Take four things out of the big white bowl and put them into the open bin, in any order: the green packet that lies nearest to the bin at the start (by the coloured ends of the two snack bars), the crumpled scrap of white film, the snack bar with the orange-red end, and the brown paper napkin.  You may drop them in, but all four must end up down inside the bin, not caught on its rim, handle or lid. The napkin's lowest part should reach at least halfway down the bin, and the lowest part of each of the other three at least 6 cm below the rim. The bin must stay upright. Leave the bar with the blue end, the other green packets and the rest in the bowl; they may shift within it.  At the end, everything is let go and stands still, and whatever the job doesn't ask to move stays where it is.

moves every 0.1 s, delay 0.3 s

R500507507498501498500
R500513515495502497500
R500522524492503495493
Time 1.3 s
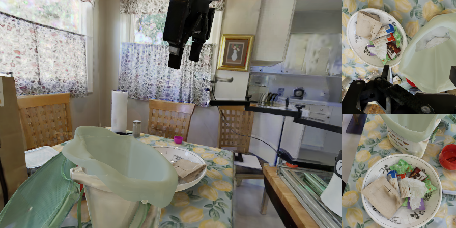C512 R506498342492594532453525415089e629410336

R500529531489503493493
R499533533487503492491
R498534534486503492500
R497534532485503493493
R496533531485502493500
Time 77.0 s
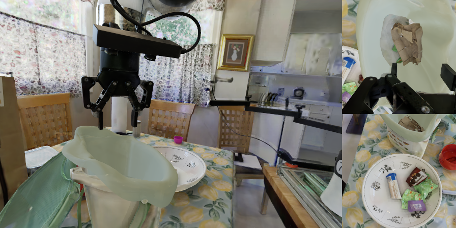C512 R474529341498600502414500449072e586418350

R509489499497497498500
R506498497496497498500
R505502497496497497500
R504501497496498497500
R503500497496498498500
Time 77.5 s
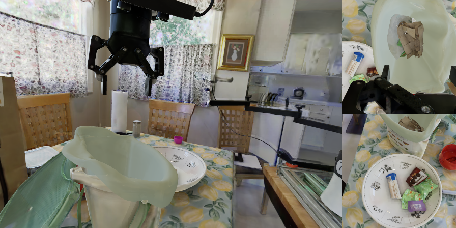C512 R478516342498600503413500450089e595414348

R502500498497498498500
hold
hold
R498499499
R498499499
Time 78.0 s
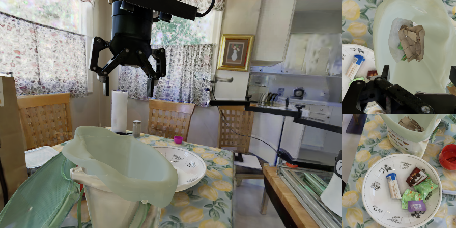C512 R480516341500600501414500448089e595414348

R497499499
R498500500
R498500500
R498501500
R498501500
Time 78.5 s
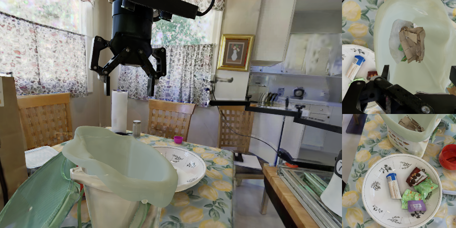C512 R480516341500600500415500448089e595414348

hold
hold
hold
hold
hold
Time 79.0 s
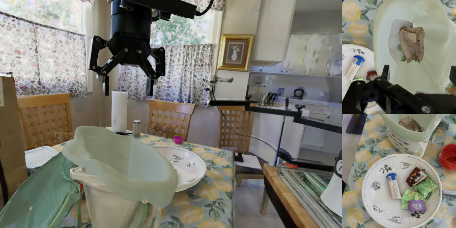C512 R479516341501600500415500448089e594414348

hold
hold
hold
hold
hold
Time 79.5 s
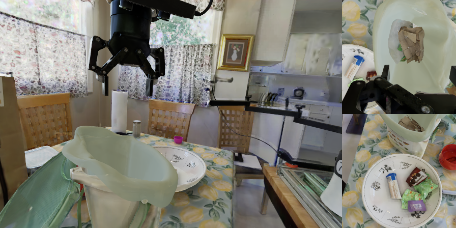C512 R479516341501600500415500448089e594414348

hold
hold
hold
hold
hold
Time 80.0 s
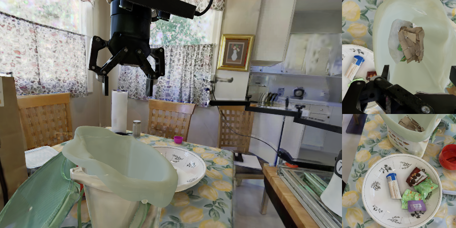C512 R479516341501600500415500448089e594414348

hold
hold
hold
hold
hold
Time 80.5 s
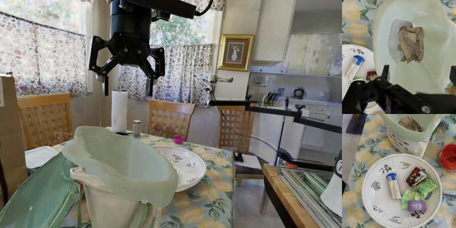C512 R479516341501600500415500448089e594414348

done
